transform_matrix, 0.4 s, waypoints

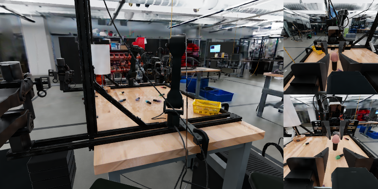R 132 -41 160, 2 98 -21, 100 -2 -2, 37. L 132 -8 186, -2 -99 -10, -100 2 1, 25. Camera -321 -1032 351, 27 92 -27, 96 -28 0
right matrix: 0.020 1.000 0.017 0.132 0.212 -0.020 0.977 -0.041 0.977 -0.016 -0.212 0.160; gripper: 0.037
left matrix: 0.010 -1.000 -0.020 0.132 -0.103 0.019 -0.994 -0.008 0.995 0.012 -0.103 0.186; gripper: 0.025

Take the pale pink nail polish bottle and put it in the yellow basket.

right matrix: 0.017 1.000 0.022 0.133 0.211 -0.025 0.977 -0.016 0.977 -0.012 -0.212 0.155; gripper: 0.038
left matrix: 0.010 -1.000 -0.020 0.132 -0.103 0.018 -0.994 -0.008 0.995 0.012 -0.103 0.186; gripper: 0.000
